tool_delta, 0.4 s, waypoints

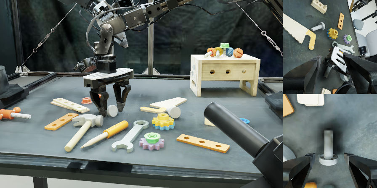R -79 252 717, 0 100 0, 65 0 76, 52. L -54 76 850, 59 53 -61, -21 -62 -75, 34. Camera 270, 0 27 96, 100 0 0

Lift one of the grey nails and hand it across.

R500500500501500500448 L500500500500500500508
